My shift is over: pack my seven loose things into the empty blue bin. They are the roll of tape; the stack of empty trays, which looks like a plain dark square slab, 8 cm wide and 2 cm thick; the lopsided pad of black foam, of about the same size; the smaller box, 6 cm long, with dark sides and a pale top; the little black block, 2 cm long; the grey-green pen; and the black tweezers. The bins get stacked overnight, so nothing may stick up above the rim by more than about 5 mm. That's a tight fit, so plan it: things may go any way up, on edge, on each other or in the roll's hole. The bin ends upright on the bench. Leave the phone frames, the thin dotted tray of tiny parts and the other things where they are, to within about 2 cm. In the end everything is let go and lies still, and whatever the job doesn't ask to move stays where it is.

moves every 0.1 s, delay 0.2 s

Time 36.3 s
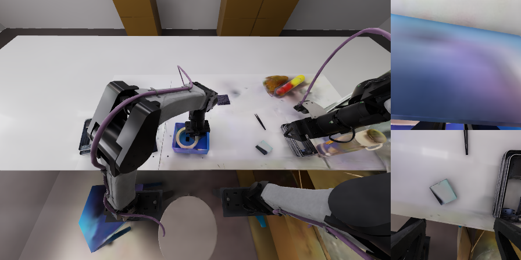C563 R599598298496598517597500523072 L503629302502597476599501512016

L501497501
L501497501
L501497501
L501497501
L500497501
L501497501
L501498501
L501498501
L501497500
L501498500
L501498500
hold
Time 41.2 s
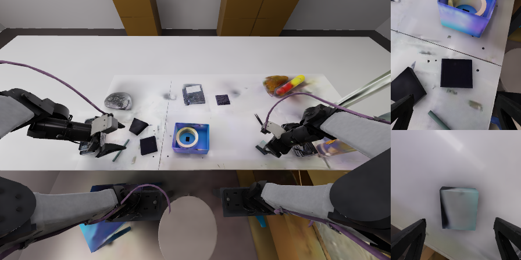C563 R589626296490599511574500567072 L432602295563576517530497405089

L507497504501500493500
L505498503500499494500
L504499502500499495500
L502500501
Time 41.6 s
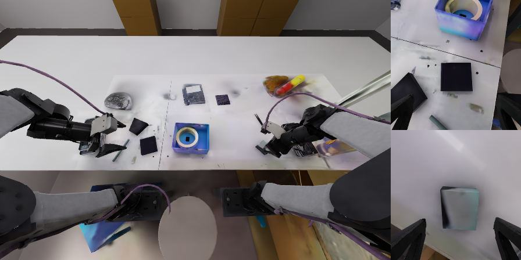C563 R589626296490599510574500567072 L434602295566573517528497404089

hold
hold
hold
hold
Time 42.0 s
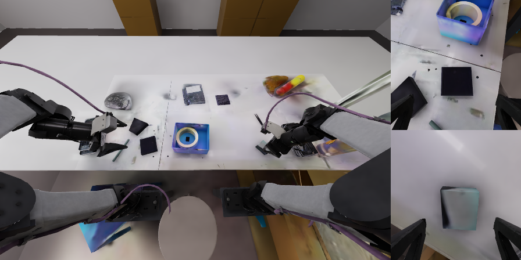C563 R589626296490599510574500567072 L434601296568571518529497404089

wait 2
R500503501
R500506501
R500509501
R501510503
R502510504
R503511505
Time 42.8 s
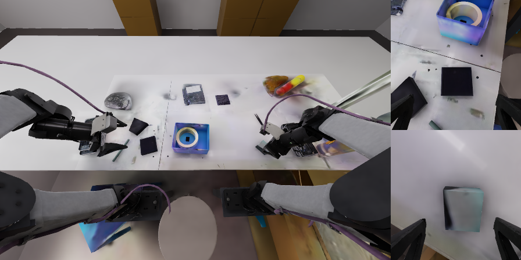C563 R588627295490599510574501567072 L434601296568571518529497404089

R502513505
R502513504
R502513504
R502513505
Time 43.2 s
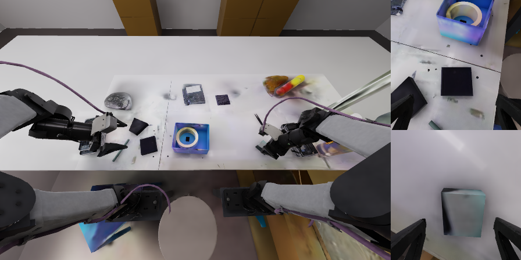C563 R588630295490599510574501567072 L434601296568571518529497404089

R502513505
R502510504
R502507504
R502504504
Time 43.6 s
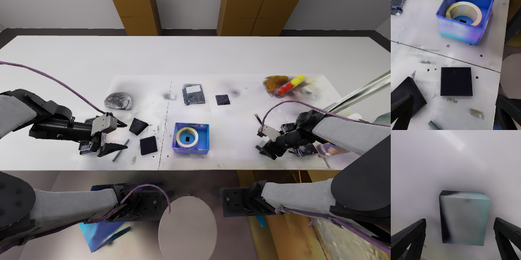C563 R588633295490599510574501567072 L434601296568571518529497404089

R502504504
R501504503
R501504503
R501503502
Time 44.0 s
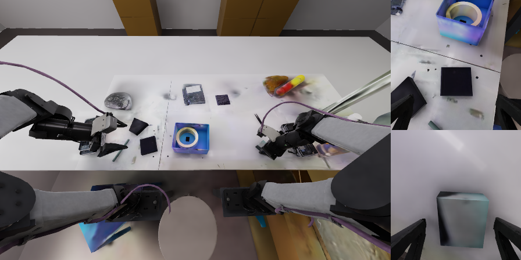C563 R588633296490599511574500567072 L434601296568571518529497404089

R500501502
hold
hold
hold
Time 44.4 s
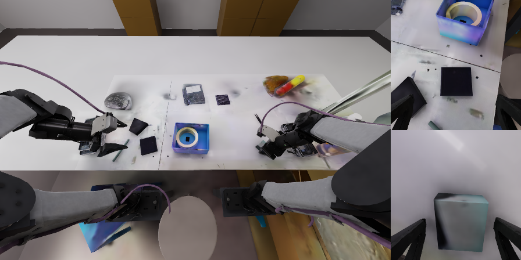C563 R588634296490599511574500567072 L434601296568571518529497404089

hold
R500500500500501500463
R500500500500501500463
R500500500500501500481
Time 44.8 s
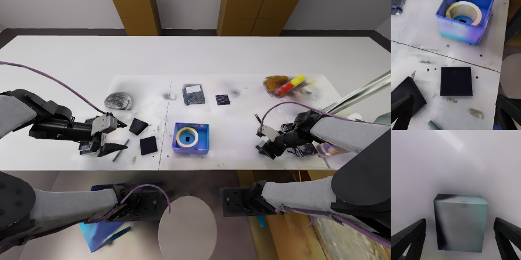C563 R588634296491599511574500567055 L434602296568571518529497404089

R500500500500500500495
R500500500500500500495
R500500500500500500495
R500492500500500500505
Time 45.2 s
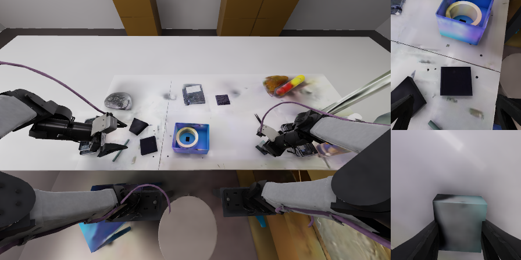C563 R588634296491599511574500567041 L434602296568571518529497404089

R500485499
R495468500
R491453502
R478443504
R465444502
R445454498498502502500
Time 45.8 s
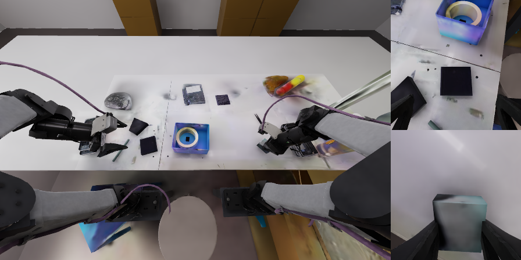C563 R586624298492599512573497568041 L434602296568571518529497404089

R435461496496504503500
R427470497496507502500
R426475500497509502500
R425482502499511501500
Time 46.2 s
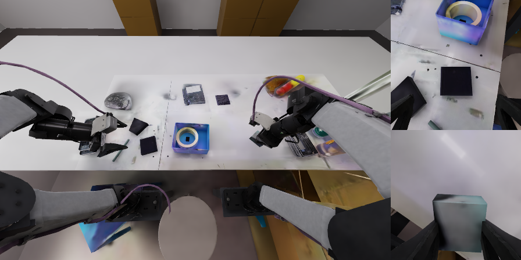C563 R566612300491599511569499572041 L434602296568571518529497404089

R426486505500513501500
R426489509501514500500
R426491513501514500500
R425494516502514500500
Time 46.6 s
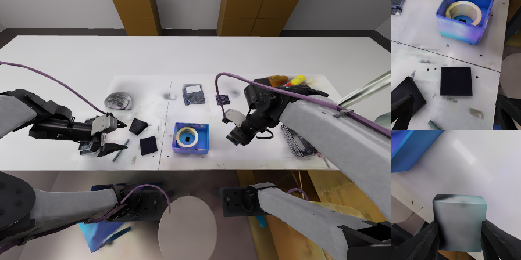C563 R538608300491599508569501573041 L434602296568571518529497404089

R424494517503514501500
R423495518504513502500
R422497519505512502500
R436511517504510502500
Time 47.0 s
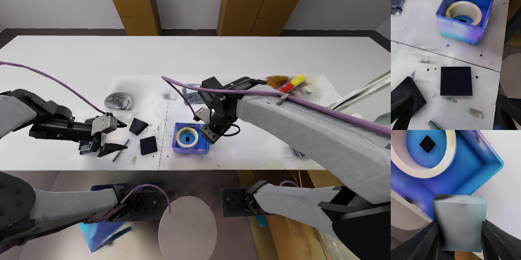C563 R512609301493600505572501569041 L434602296568571518529497404089

R451524516504509502500
R473528513504508502500
R485526514505506502500
R492514512505504503500
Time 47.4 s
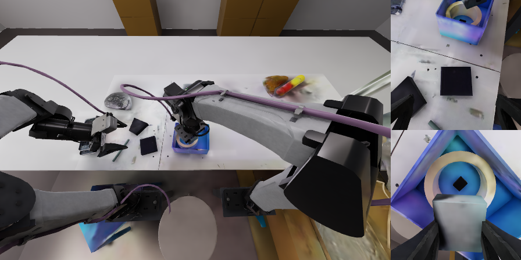C563 R495617303494600505576501565041 L434602296568571518529497404089

R494506509504502502500
R495500508504501502500
R497499507503501501500
R498499506
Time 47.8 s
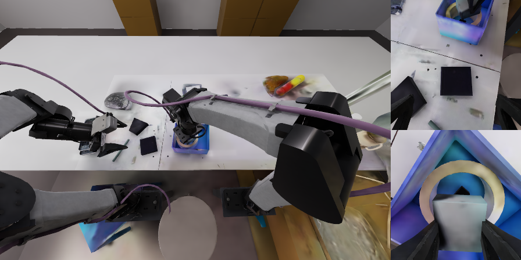C563 R494620304493599508578501563041 L434602296568571518529497404089

R498500505
R498500505
R498500504
R499499502
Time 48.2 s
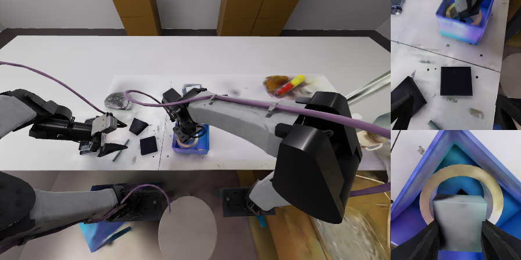C563 R493620305493599509578500562041 L434602296568571518529497404089

R499498501
R499498501
hold
hold
R499498501
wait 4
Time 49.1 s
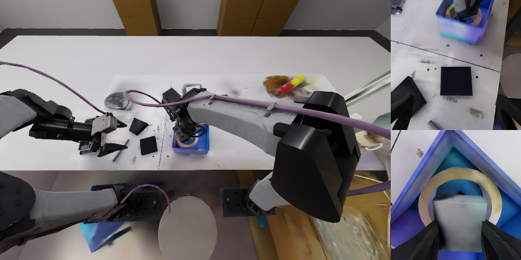C563 R493620306492599510578500562041 L434602296568571518529497404089

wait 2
R501501501501500501500
R501502503
R501505503
R502508502
R502512501
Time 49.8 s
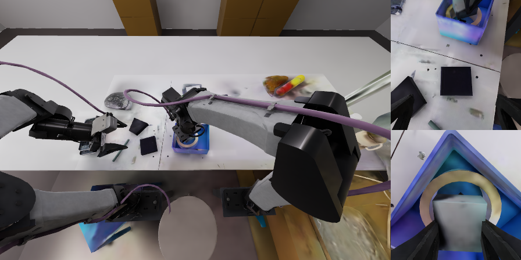C563 R492620306492599511578500562041 L434602296568571518529497404089

R503517499
R504521498
R504522498
R504521499
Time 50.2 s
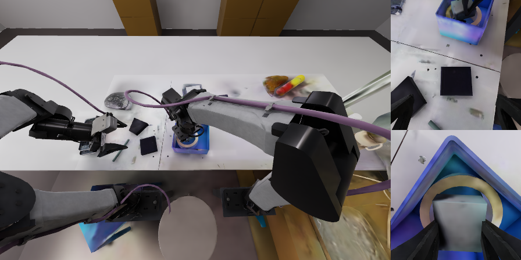C563 R492622307491599512578500562041 L434602296568571518529497404089

R503523499
R503525499
R504527499
R505526498
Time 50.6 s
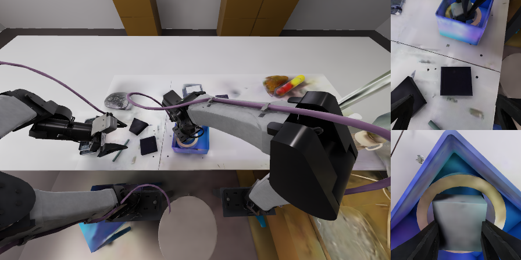C563 R492623307490599513578500562041 L434602296568571518529497404089

R506525497498499497500
R507525496498499497500
R508524495497500496500
R508524495497500496500
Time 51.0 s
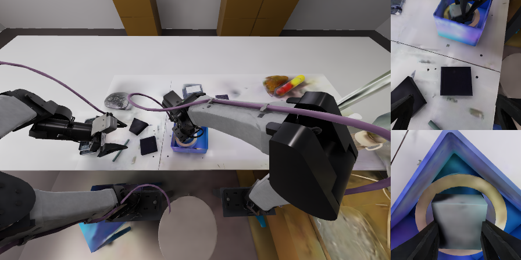C563 R491624308488598514578501562041 L434602296568571518529497404089

R509524495497500496500
R509524495497500496500
R509524495497500496500
R505511498498500498500
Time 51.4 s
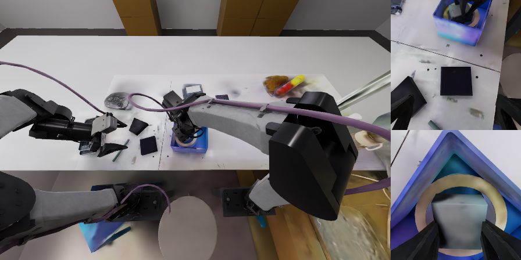C563 R491624308488598514578501562041 L434602296568571518529497404089

R500498501500500500500
R501497500
R502497500
R504498498
R505499497
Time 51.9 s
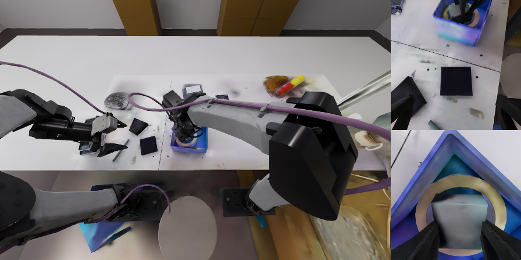C563 R490623308488598514578501562041 L434602296568571518529497404089

R505499497
R505499497
R505499497
R505499497
R505499497
R504498498
R502497499
R501497500
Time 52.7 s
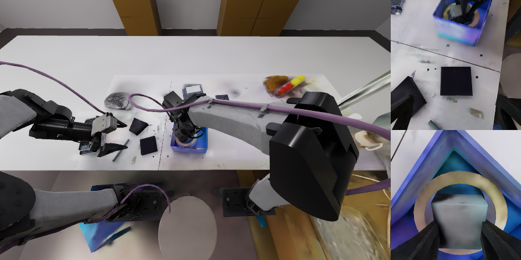C563 R491624307488598514578501562041 L434602296568571518529497404089

hold
hold
hold
hold
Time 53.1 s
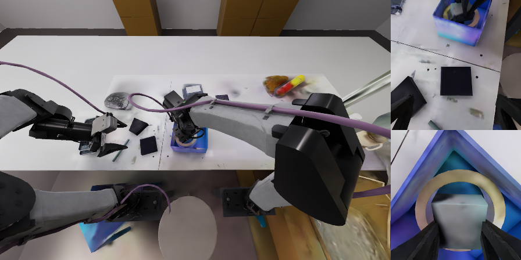C563 R492623307488598514578501562041 L434602296568571518529497404089

R500502500
R501503500
R501504500
R500505500
R499507502499500499500
R499508502
R498511502498500497500
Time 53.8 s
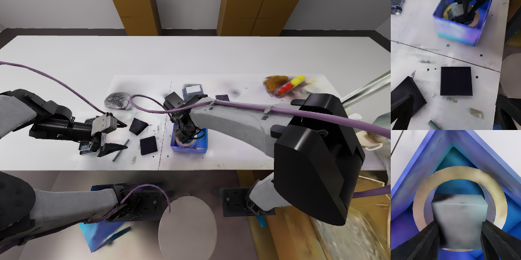C563 R492624307488598514578501562041 L434602296568571518529497404089

R497513502497500497500
R497514502497500497500
R498513503497500496500
R497512503497500496500
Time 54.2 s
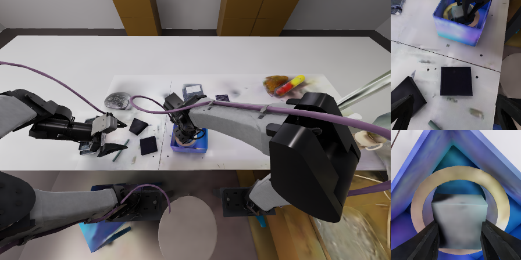C563 R492626307490599512578500562041 L434602296568571518529497404089

R497512503497500497500
R498512503498500497500
R498509502
R498507503
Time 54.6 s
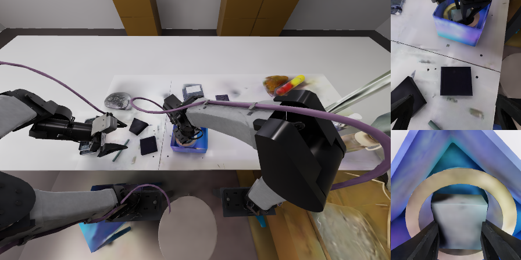C563 R492628307492599511578500562041 L434602296568571518529497404089

R498506503
R498506503
R498506503
R498506503
R498505503
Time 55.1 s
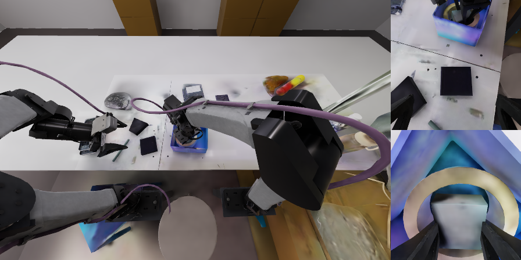C563 R492629307492599510578500562041 L434602296568571518529497404089

R499502502
hold
hold
hold
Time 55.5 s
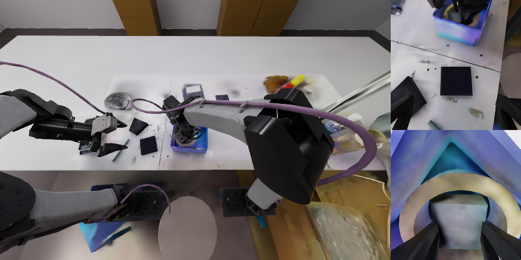C563 R491630308493599510578499562041 L434602296568571518529497404089

hold
R500501500499500500514
R500500500500500500514
R500500499500500500510
hold
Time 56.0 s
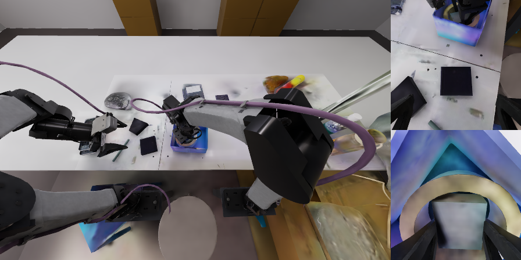C563 R491630308493599510578499562053 L434602296568571518529497404089

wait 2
R501493498 L504508501
R501487498 L508516501
R502471499 L514530501
R502455501 L516538504
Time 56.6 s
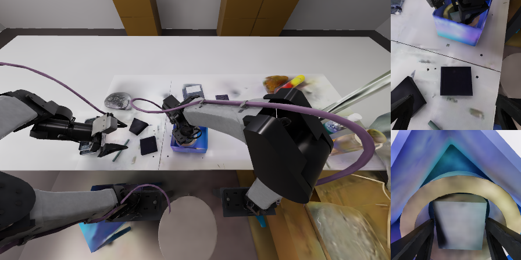C563 R492630308494599509578499562054 L435604295568571518529496404089

R508443503501501501500 L515544506
R516437502 L511545510503499501500
R534441503499503500500 L505540512504498501500
R549447504497504498500 L502533514505498501500
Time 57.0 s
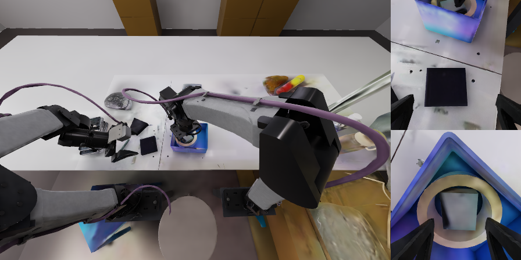C563 R491616309493599511579499562054 L441618292569571514527492404089

R565457507496505497500 L499518514506498501500
R571463508496504498500 L500507512505498501500
R575471508496504499476 L500500510504499500500
R575476509496504499476 L502498507503499499500
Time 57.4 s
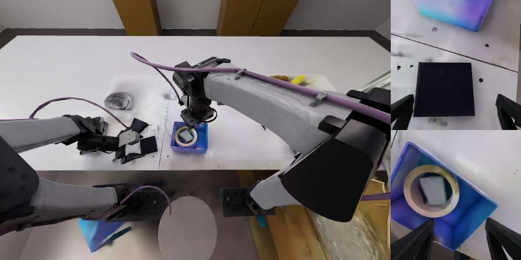C563 R509603315496599510584498554054 L441626294567573516529494404089

R573481510497503500487 L503498505
R571485511497502500500 L503497504
R570489512498502501500 L503497503
R569490513498502501500 L503498502
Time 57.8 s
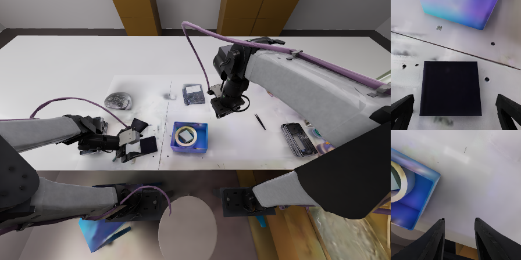C563 R536598321500600506590497544031 L441626295567573517529496404089

R569495514497502501500 L502498501
R569500515496502501500
R569504515496501501500
R568504515496501501500
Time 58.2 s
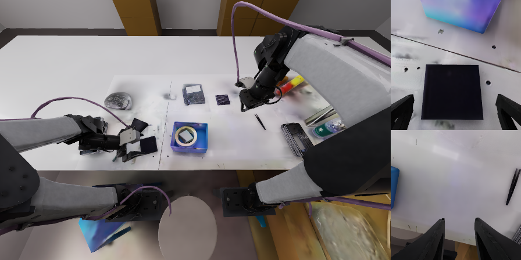C563 R562596327502600505594497535031 L441626296568572518529496405089

R565505515497500501500
R563507515497500501500
R549512510497498502500
R536516506497498502500
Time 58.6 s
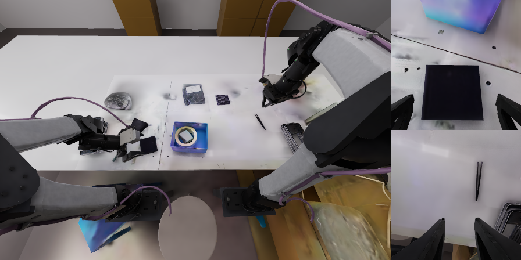C563 R586598333502600503596497529031 L442626296568571518529496405089

R516512500497497502500
R505505500498497502500
R499500501500497501500
R499498500
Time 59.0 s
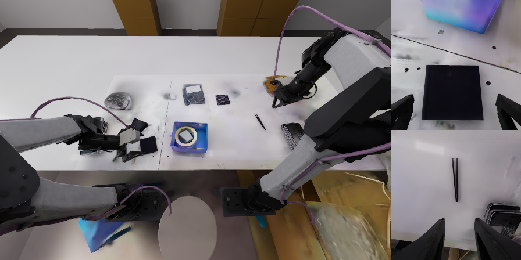C563 R596602335501600500596499529031 L441626296568572518529496405089

R498500499
R498500499
R498500499
R498500499
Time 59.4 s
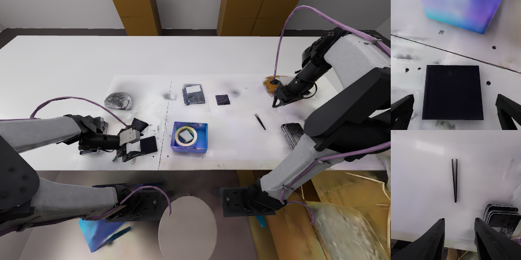C563 R596602335502600501595498530031 L441626296568572518529496404089

R498500499
hold
L499503500
L499506500
L499509501
L499512501501500500500
L498514502
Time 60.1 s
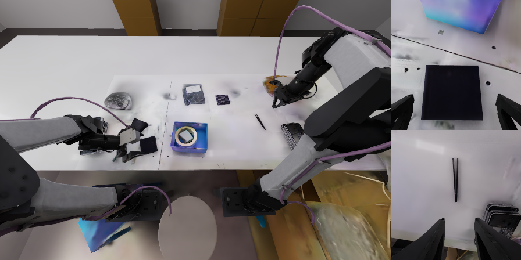C563 R596602335501600500595499530031 L442626296568571518529496405089

L498515502
L498514504
L498513504
L499514503
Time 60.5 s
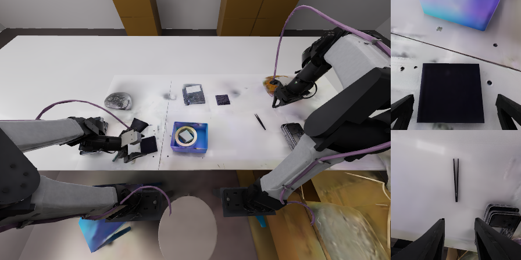C563 R596602335501600500595499530031 L442629296567572518529497404089

L499514502
L499515502
L499514502
L499514502
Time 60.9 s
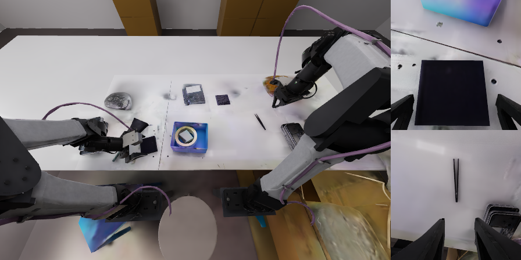C563 R596602335501600501595499530031 L441632296567572518529497404089

L499511502
L499508502
L499506501
L500506501
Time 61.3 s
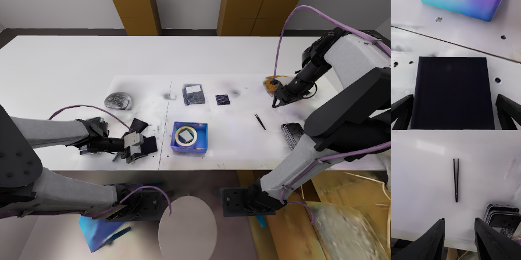C563 R596602335501600501595499530031 L441634296567572519529497404089

L500506500
L500505500
L500504500
L500502500
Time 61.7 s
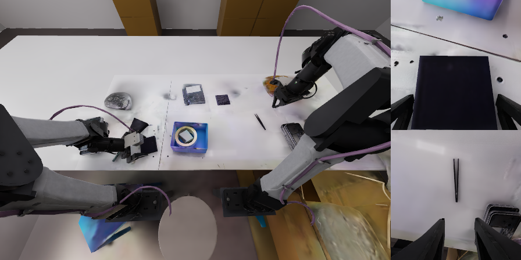C563 R596602335501600501595499530031 L441635296567572518529497404089

hold
hold
hold
L500500500501499500460
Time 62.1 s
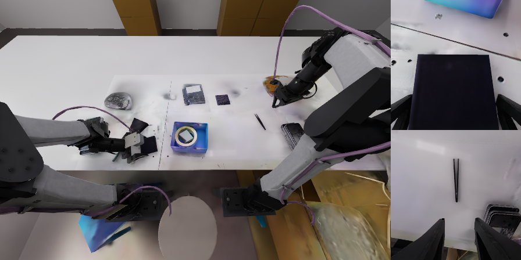C563 R596602335501600501595499530031 L441635296567572518529497404089

L500500500501499500460
L500500500500499500460
L500500500500500500460
L500500500500500500460
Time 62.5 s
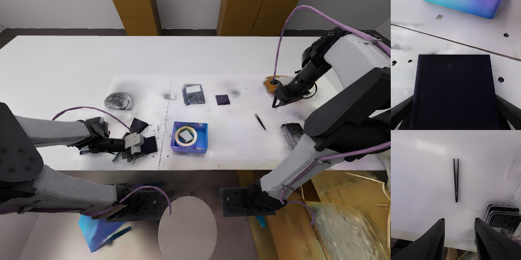C563 R596602335501600501595499530031 L441635296568571519530497405078

L500494499499500501490
L501487498499501501490
L502472498498502503490
L502458499497503506490
L504448501496504510490
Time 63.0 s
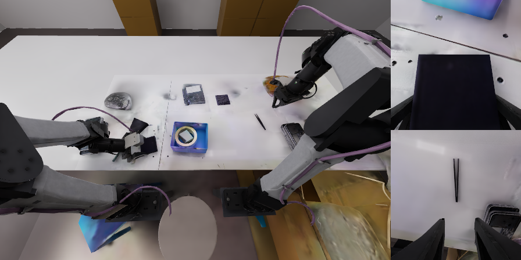C563 R596602335501600500595499530031 L442634296568571519530497405078

L508445500494504513490
L516447496492504514490
L520450493490503516490
L527454494489502519490
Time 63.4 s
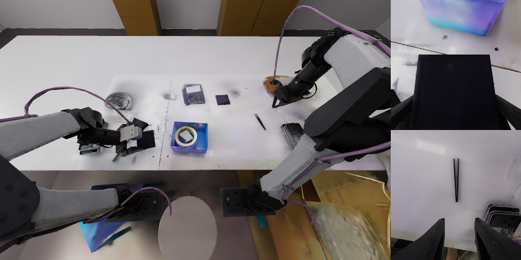C563 R596602335501600500595499530031 L444617299560578516523503403078

L532457497490502522490
L541465500491501526490
L545471503493500529490
L547481506495499531490
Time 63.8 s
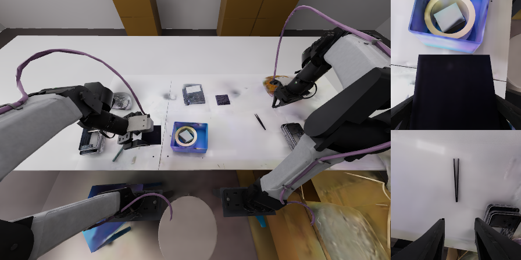C563 R596602335501600500595499530031 L458604299546589504510499401078

L546490510497497533490
L546497514499496533490
L546498516502497533490
L548498518505498531490
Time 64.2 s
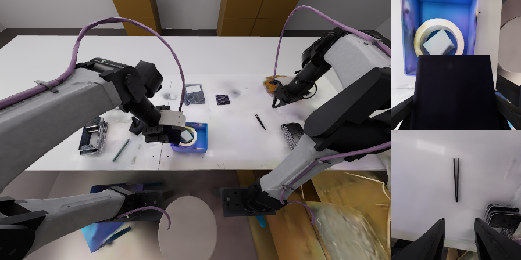C563 R596602335501600500595499530031 L480600299519598494499494400078

L549500518507499530490
L535513514507498526490
L521525510506498523490
L501527506505498519490
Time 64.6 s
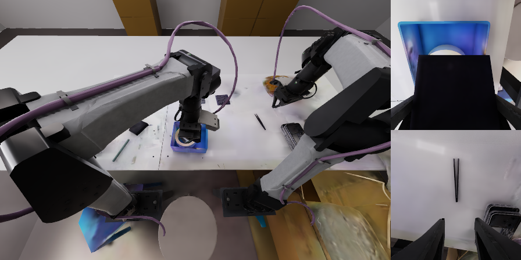C563 R596602335501600500595499530031 L502603304494600496494495400078

L493522510506498514490
L493508511507498508490
L495501510507499505490
L496498509506499504490
